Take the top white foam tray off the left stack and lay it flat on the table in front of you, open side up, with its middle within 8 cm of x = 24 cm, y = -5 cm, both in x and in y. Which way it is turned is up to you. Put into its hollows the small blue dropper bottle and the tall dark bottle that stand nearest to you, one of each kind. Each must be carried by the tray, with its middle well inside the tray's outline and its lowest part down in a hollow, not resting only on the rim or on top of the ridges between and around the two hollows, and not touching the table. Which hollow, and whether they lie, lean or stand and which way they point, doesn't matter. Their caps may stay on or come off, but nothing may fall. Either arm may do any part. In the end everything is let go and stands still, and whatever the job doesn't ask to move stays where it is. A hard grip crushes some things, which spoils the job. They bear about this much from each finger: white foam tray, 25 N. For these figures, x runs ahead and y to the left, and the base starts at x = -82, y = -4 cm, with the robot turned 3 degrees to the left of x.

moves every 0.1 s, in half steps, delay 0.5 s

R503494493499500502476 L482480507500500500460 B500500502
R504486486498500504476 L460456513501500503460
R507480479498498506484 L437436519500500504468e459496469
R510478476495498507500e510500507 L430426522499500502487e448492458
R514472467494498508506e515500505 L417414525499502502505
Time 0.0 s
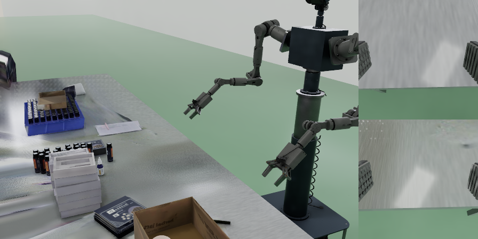C521 R509703803430564470461500592082e634653859 L601711605433569471459498591081e724653657 E500536

R518466458495498511500 L407404529
R517462455495498511500 L403398532500502504500
R520462454493498510500e518500495 L406398531e406470461
R518460453493498512500e515500500 L406398531498502504500e403460458
R520462454495496511500 L405398528
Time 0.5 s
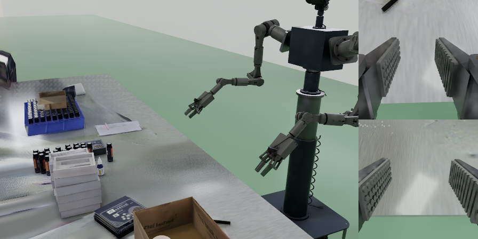C521 R511698797427559466459500591055e637654858 L590698610434570471459499591035e714652652 E500536

R519462456495496511500 L405398533
R517462455495496511500 L405398533
R517462455493498510500 L405396533500502504500e399434487
R518460453493498512500 L407396534e403426486
R519464456495498511500e508500497 L408396532
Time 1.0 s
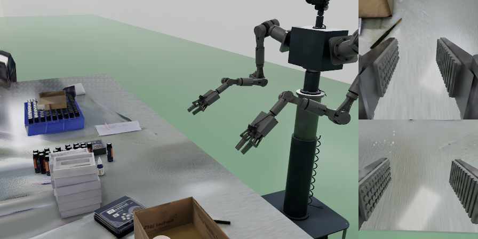C521 R516687783422549461456500590056e643654855 L566673617434569471460500592036e689644645 E500536

R518466458495498511500e503500499 L407396534501502503500
R514466463495496511500 L409398535
R512472468495498507500 L411398533500502504500
R507482479498498506500 L424412530
R505488485 L436426527e449416513
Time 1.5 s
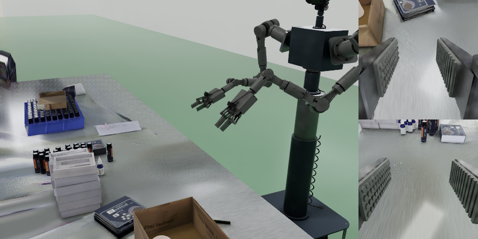C521 R522676770418538456453500588056e649654850 L543649624433568471461501592036e663628644 E500536

R503490488498500504500 L448440523499502502500e460428511
R503488488e494500504 L456446522
R500496496e491502507 L474468515
R497496501 L492486509
R497500503 L498496506
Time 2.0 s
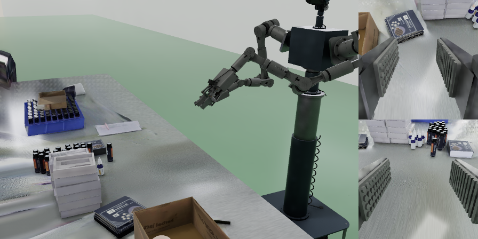C521 R526669761417530452450500587056e650654848 L522626631432568471462501592036e643606649 E500536

R497500503 L497496507
R497500503 L499496508
R496502505 L499496508
L498498504
hold
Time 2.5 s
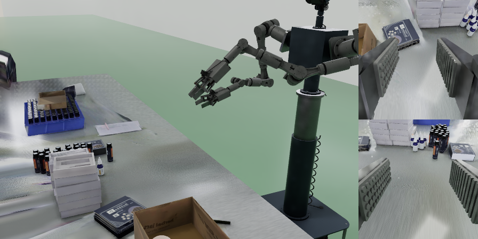C521 R527667759417528451449500586056e650654848 L514617633431567471462502593036e637595651 E500536

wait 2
R500514500e500514500 L500516500e500514500
R500528500e500528500 L500530500e500528500
R500536500e500536500 L500534500e500534500
R500536500e500536500 L500534500e500534500
R500534500e500534500 L500534500e500534500
R500534500e502534501 L500534500e500534500
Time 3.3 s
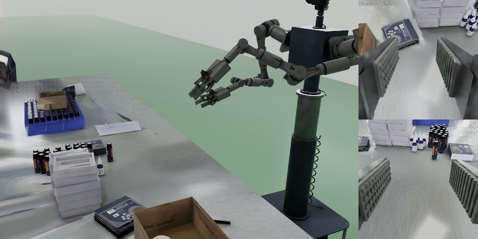C521 R527667759417528452450500586056e650654848 L514618633431567471462502593036e637595651 E500536

R500534500e500536500 L500534500e500534500
R500536500e501536503 L500536500e500534500
R500536500e501536503 L500536500e500534500
R500534500e502536501 L500534500e500534500
R500534500e502536501 L500534500e500534500
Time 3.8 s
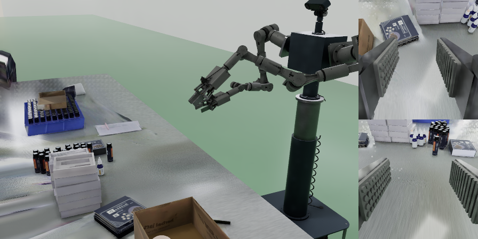C521 R527675759417528452450500586056e650662848 L514626634431567471463501593036e637603651 E500536

R500536500e502534501 L500534500e500534500
R500534500e502534501 L500536500e500534500
R500534500e502536501 L499534502e500534500
R500536500e501536503 L500534500e500534500
R500536500e501536503 L500536500e500536500
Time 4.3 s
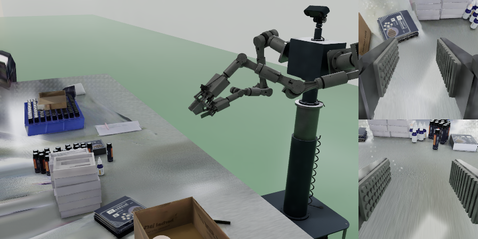C521 R527684759417528452450500586056e650671848 L514635634431567471463501593036e637612651 E500536

R500534500e502536501 L500536500e500536500
R500534500e502534501 L500536500e499534502
R500536500e501534503 L500534500e500534500
R500536500e501536503 L500534500e500534500
R500534500e502536501 L500536500e500536500
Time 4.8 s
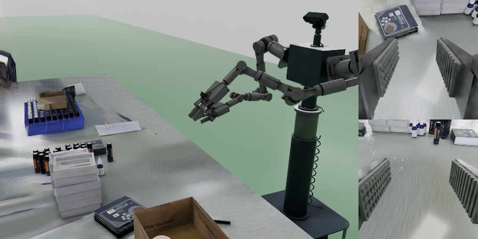C521 R527693759417528452450500586056e650680848 L514644634431567471463501593036e637621651 E500536

R500534500e502536501 L500536500e500536500
R499536502e502536501 L500534500e500534500
R499536502e502534501 L500534500e500534500
R502536501e501534503 L500536500e500534500
R500534500e501536503 L500536500e500536500
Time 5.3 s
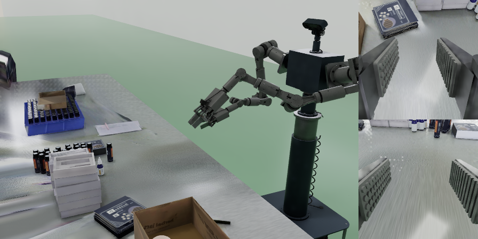C521 R527702759417528452450500587056e650689848 L514653634431567471463501593036e637630651 E500536

R500522500e500524500 L500522500e499522502
R500510500e502510501 L500510500e500510500
R500506500e502506501 L500506500e500506500
R500506500e502508501 L500506500e500506500
R500506500e502510501 L500506500e498508499
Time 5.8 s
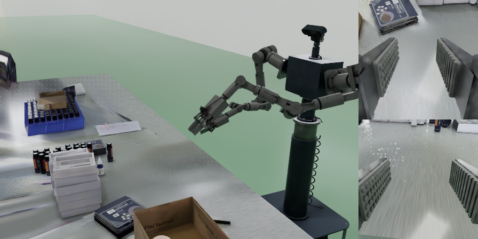C521 R526710759417528452450500587056e650696848 L514660634431567471463501593036e637638651 E500536

R500506500e500512500 L501506498e498508499
R500508500e502510501 L498506499e500508500
R500506500e502508501 L500506500e500506500
R500506500e501510503 L500506500e499508497
R500506500e501512503 L500508500e498508499
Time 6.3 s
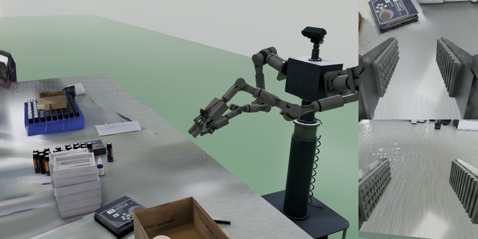C521 R526713759417528452450500587056e650699848 L514664634431567471462501593036e637641651 E500536

R501508503e502508501 L500508500e500508500
R501506503e502506501 L500506500e500506500
R500506500e500508500 L500506500e500506500
R500506500e500510500 L500506500e498506499
R500504500e500512500 L501504498e498508499
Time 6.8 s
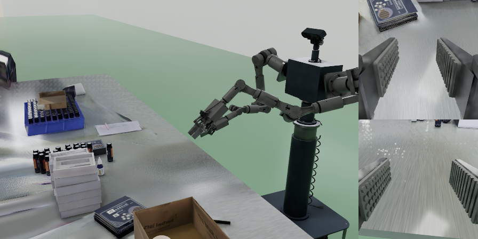C521 R527715759417528452450500587056e650701848 L514665634431567472463501593036e637642651 E500536

R500506500e500508500 L501506498e500508500
R500506500e500508500 L500506500e500506500
R500506500e500508500 L500506500e498506499
R500506500e500510500 L500506500e498506499
Re500512500 Le498506499
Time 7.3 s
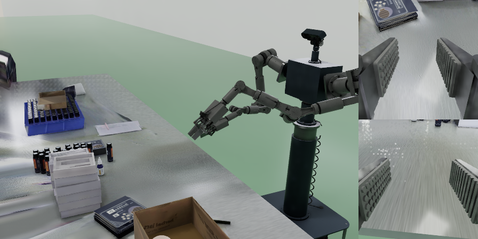C521 R526716759417528452450500587056e650702848 L514667634431567471463501593036e637644651 E500536

Re502506501 Le498502499
Re502502501 Le500500500
Re502502501 Le500500500
Re500502500 Le500500500
hold
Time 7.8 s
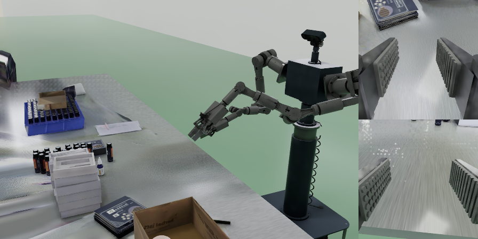C521 R526717759417528452450500587056e650703848 L514668634431567471462501593036e637645651 E500536

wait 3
B505501499
B510501499
B515501499
B517502499
B518502499
B518502499
B518502498
B518502498
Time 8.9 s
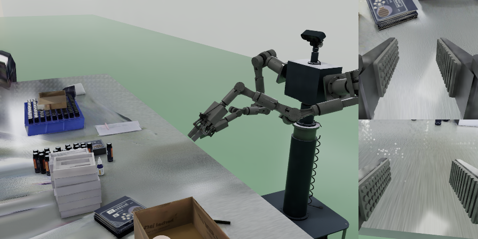C521 R526717759417528452450500587056e649704848 L514668634431567472463501593036e636645651 E500536

B518502498
B518503498
B518503498
B517503499
B517502499
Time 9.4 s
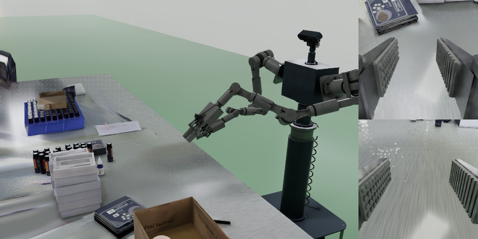C521 R520717756417528452450500587056e643704845 L508668631431567472463501593036e630645648 E500536

B517502498
B518502498
B518502498
B518502498
B518502499
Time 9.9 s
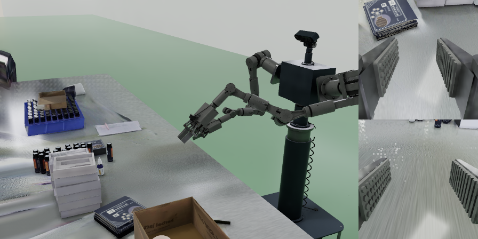C521 R514717754417528453450500587056e638704842 L502668629431567472463501593037e624645645 E500536

B518502499
B518502498
B518503498
B518503498
B517503498
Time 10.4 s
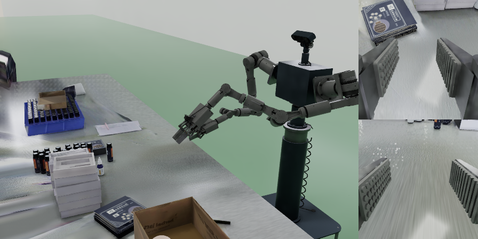C521 R509717752416528453451500587056e633704839 L496668627431567472464501593037e618645642 E500536

B517502498
B517502499
B518502499
B518502498
B518502498
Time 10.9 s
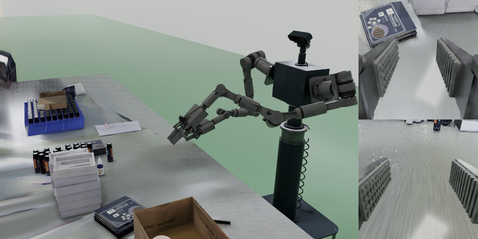C521 R503717749416528453451500587056e628704836 L489668624431567473464501593037e612645640 E500536

B518502498
B518502498
B518502499
B518503499
B518503498
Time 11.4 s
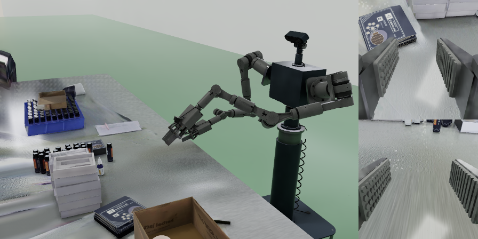C521 R498717747416528454452500587056e623704834 L483668622431567473464501593037e606645637 E500536

B518503498
B518502498
B517502498
B517502499
B517502499
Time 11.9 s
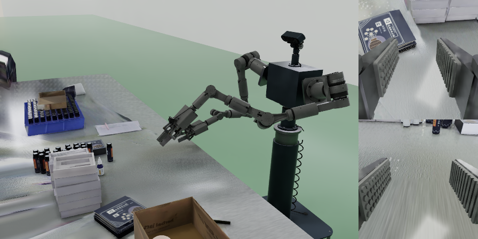C521 R492717745416528454452500588056e617704831 L477668620431567473465501594037e600645634 E500536

B518502498
B518502498
B518502498
B518502498
B518503498
